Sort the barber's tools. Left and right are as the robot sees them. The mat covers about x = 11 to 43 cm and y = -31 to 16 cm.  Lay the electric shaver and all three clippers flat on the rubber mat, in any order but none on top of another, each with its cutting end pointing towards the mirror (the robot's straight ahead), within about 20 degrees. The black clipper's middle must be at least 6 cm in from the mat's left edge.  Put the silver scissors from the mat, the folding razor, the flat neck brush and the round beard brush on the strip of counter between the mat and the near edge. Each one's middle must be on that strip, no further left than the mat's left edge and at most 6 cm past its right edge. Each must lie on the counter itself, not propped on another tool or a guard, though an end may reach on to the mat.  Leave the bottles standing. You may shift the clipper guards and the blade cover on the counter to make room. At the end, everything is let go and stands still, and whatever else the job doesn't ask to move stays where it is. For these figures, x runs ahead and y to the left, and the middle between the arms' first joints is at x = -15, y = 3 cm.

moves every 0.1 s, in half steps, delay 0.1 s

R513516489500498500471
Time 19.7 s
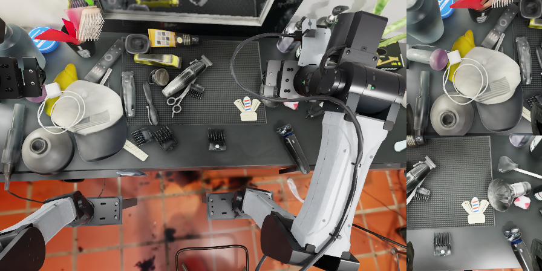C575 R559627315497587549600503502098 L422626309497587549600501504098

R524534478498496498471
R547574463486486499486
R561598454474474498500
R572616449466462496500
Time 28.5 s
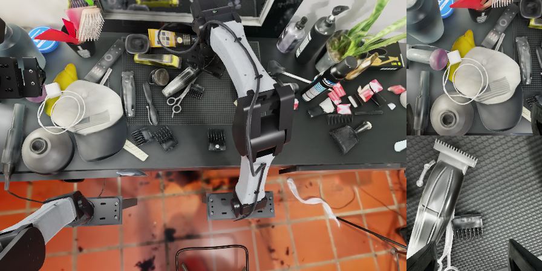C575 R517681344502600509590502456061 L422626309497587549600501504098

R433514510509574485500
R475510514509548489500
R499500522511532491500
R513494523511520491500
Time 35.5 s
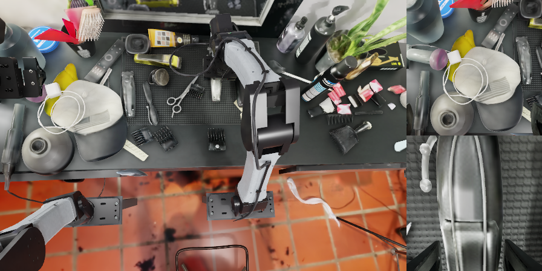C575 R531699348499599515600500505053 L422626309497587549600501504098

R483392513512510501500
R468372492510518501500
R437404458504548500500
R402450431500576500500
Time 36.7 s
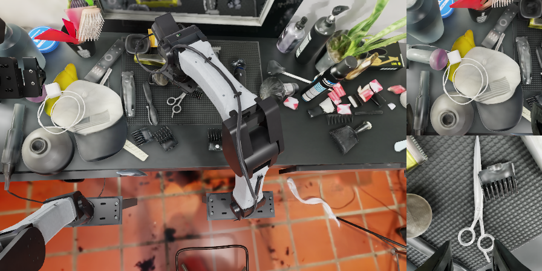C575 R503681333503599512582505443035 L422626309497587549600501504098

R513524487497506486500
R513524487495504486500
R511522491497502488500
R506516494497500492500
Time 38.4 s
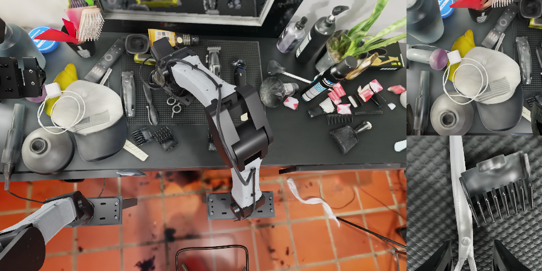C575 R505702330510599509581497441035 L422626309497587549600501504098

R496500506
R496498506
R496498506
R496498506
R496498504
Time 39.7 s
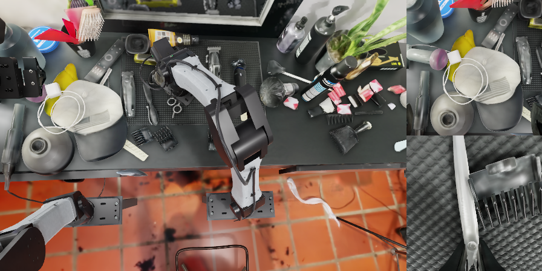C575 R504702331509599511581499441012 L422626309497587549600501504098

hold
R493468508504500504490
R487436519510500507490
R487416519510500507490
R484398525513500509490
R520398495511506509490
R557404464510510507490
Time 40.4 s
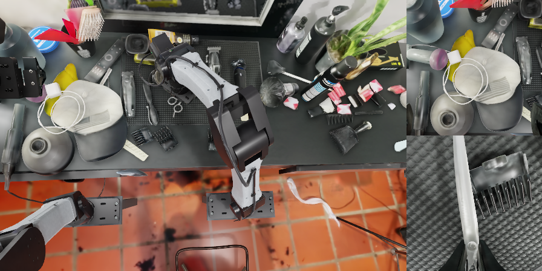C575 R505697330511599508581496441012 L422626309497587549600501504098

R597428432508520505490
R630456418506528504490
R642476411506534504490
R640482413508536505490
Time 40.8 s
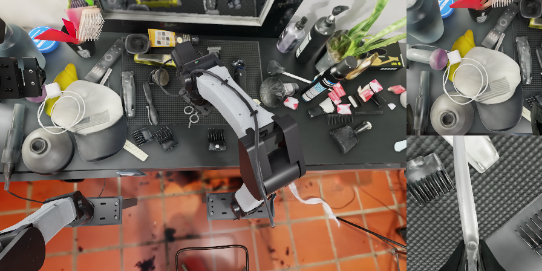C575 R521688316511599507575496434012 L422626309497587549600501504098

R636482413508534505490
R634484415508532503490
R628502416508528503490
R622522418506522502490
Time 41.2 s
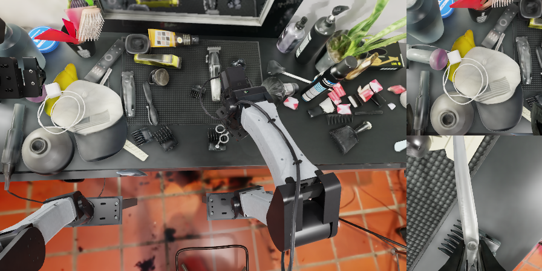C575 R545687300512599507558498418012 L422626309497587549600501504098

R578560445502510502490
R534586476
R507578490498492502490
R501558488494494504490
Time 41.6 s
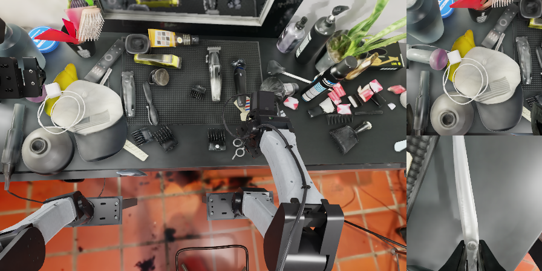C575 R558698292513599508550501413012 L422626309497587549600501504098

R500526496
R500508500
R502500502
R502500504
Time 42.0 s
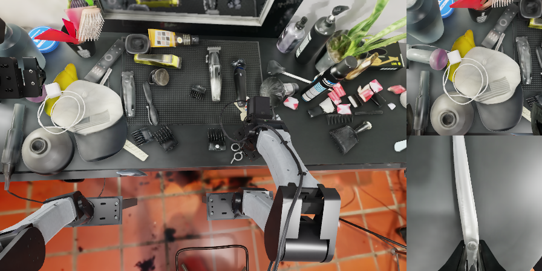C575 R558704291513599506551498414012 L422626309497587549600501504098

R502500504
hold
hold
hold
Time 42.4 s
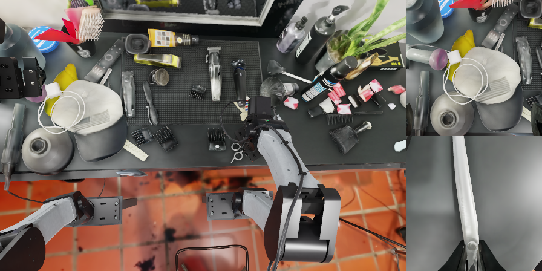C575 R558704291512599506551499414012 L422626309497587549600501504098

R500498502500500500514 L512506505502500500483
R500498500500500500514 L524512508502500500483
R500496500500500500512 L545534521498494500492
R500494500 L558548532494488500500
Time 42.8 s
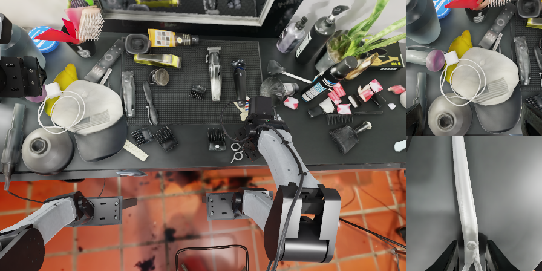C575 R558704291512599506552500414025 L425628311498587549600501502082

R501462514506500498500 L570562539488478497500
R502430526510500499500 L571570543484468497500
R514382535516500499500 L575570553484462497500
R525352540518500497500 L574558557490458497500
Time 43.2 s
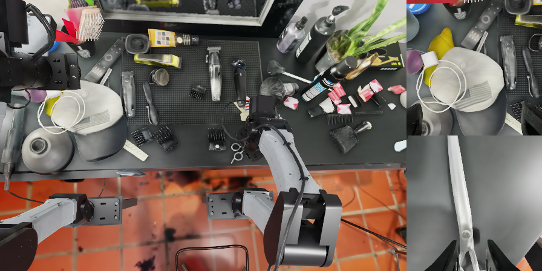C575 R558699290511599504552498414025 L439638318497590543600501505082

R576382539514500497500 L574558557492456495500
R621422542510498497500 L576556559492456495500
R650462532502494496500 L578554561492458493500
R654482530498486496500 L582554564494460494500
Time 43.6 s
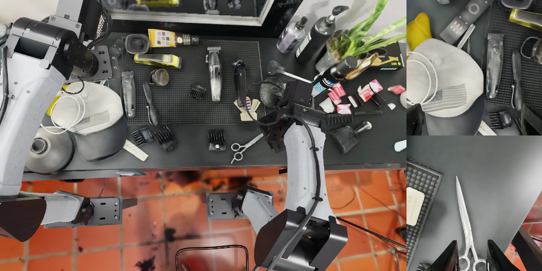C575 R573682295513599509545502411025 L453651326492595531598502521082

R654486532498482498517 L584556562495460492500
R658484537502482496517 L586556560495462492500
R660484539504484496508 L588558560493462489500
R662486539504486496500 L588560556493464489500
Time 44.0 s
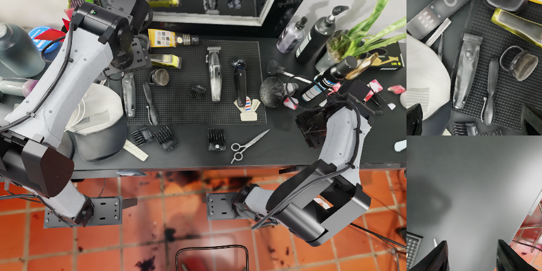C575 R600682298513599506544499410042 L467662335490597523593501536082

R662488539504488496500 L587564550491468489500
R660488537502488496500 L585566542491472491500
R656488532502490498500 L570558531492480493500
R658488535502492498500 L557550522494486496500
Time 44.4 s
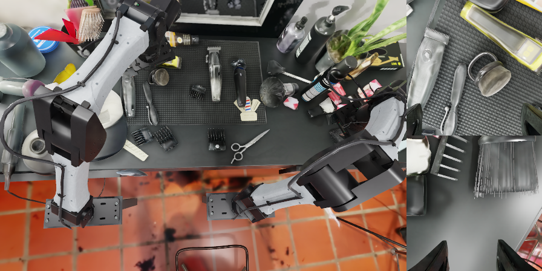C575 R628682303514599506546499411042 L480675343490598516588501548082

R654494532502494498500 L533524512498492498500
R650502530502494500500 L517506509500494498500
R623506526502494500500 L510498505
R599508521502494500500 L508496505
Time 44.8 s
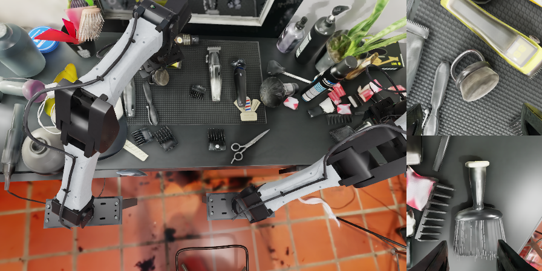C575 R653683307512599505547499412042 L485679345490599513586502551082

R555502518 L508500503
R529498516504496496500 L508500503
R507494513 L506502502
R503492510 L504504500
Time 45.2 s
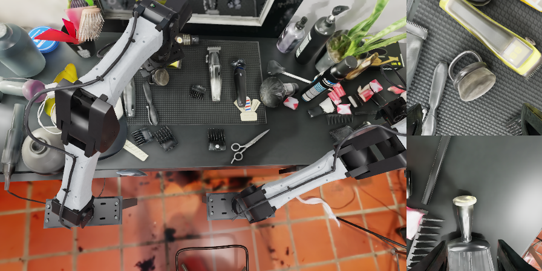C575 R663684308511599505548499412042 L485679346490599514585501552082

R501496508
R499500508
R500502506
R500502506
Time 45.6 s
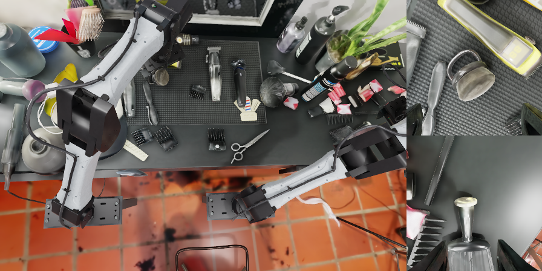C575 R663683308512599506548499412042 L486679346490599514585501553082

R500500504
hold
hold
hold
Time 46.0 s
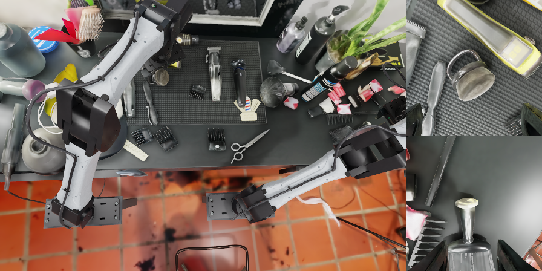C575 R663684309512599506548500412042 L486679346490599514585501553082

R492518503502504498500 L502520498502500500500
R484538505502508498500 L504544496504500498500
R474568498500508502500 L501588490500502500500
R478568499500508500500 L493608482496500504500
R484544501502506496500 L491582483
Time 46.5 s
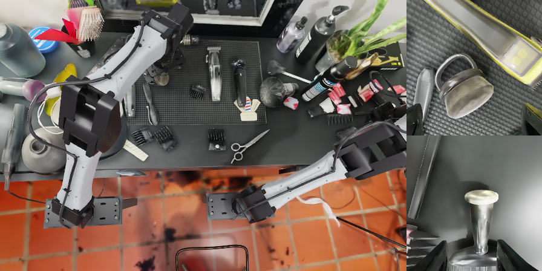C575 R662698308510599505546500411042 L487690346491598515585500552082

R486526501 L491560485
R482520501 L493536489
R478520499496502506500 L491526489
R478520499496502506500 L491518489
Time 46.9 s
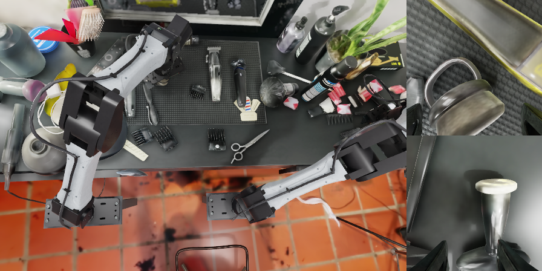C575 R663700309514599507545500411042 L487698346491598515585500552082

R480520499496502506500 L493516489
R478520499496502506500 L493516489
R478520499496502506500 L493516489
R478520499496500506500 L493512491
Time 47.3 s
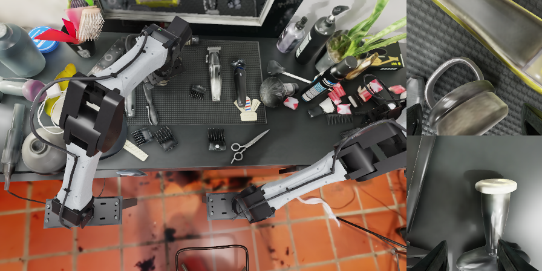C575 R663700309515599507545500411042 L487699345491599514585501552082

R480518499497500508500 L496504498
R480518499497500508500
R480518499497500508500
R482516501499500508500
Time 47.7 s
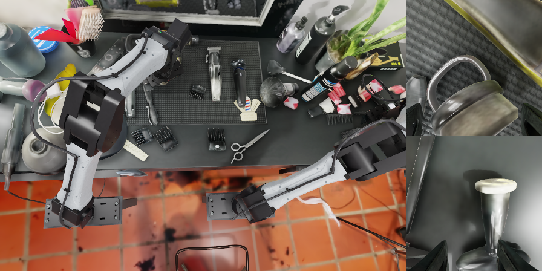C575 R663700309515599506544499410042 L486700344490599513585502552082

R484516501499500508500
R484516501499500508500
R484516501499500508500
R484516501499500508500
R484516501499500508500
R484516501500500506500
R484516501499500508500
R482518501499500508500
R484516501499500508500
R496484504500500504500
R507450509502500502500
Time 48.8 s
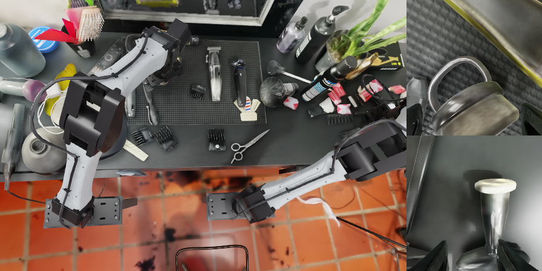C575 R662700308515599506544499410042 L486700344490599513585502552082

R523434510504498496510
R545424511509498489510
R554444500509496489511
R561474490507496490507
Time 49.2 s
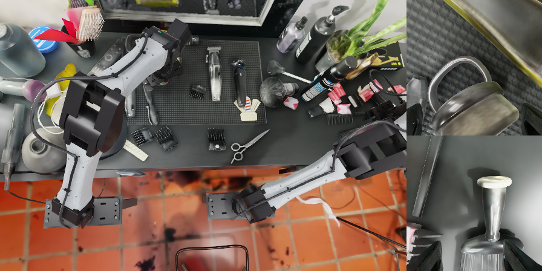C575 R662694309511599505545500411053 L486700344490599513585502552082

R545522485502496494500
R530554478500498498500
R517554479
R509548481498498502500
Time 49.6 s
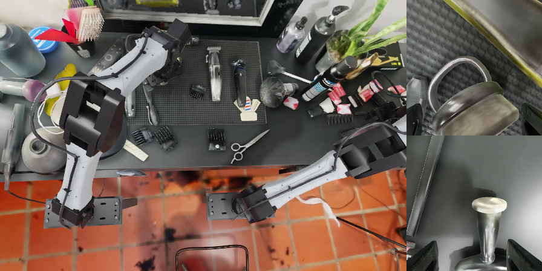C575 R666699309511599506546500411058 L486700344490599513585502552082

R513522483
R517506485
R519496487
R519494487
